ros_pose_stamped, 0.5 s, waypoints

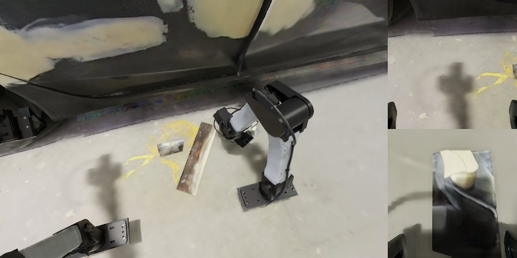R 289 -335 39, 27 -54 -80, -92 -40 -3, 85. L 280 351 425, 48 -1 -88, 0 -100 1, 98. Camera -24 -20 822, 44 -11 -89, -25 -97 0
right_pose: {position: {x: 0.2887, y: -0.3348, z: 0.0393}, orientation: {x: 0.791, y: -0.523, z: 0.275, w: 0.161}}
right_gripper: {position: 0.0849}
left_pose: {position: {x: 0.2798, y: 0.3512, z: 0.4248}, orientation: {x: 0.969, y: 0.001, z: 0.249, w: 0.005}}
left_gripper: {position: 0.0982}

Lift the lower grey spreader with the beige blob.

right_pose: {position: {x: 0.2806, y: -0.3458, z: 0.0345}, orientation: {x: 0.784, y: -0.518, z: 0.285, w: 0.189}}
right_gripper: {position: 0.0856}
